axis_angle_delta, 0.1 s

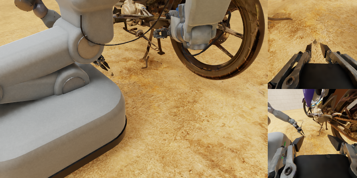R 268 -163 424, 35 86 -38, 93 -38 0, 83. L 234 280 51, 38 -66 -65, -87 -50 0, 29. Camera -392 -784 767, 51 63 -59, 78 -63 0

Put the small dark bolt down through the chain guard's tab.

right position: 0.0 0.0 0.0; gripper: 8.2
left position: 0.5 -1.1 -1.0; rotation: -0.81 -0.20 0.56 0.2; gripper: 3.0
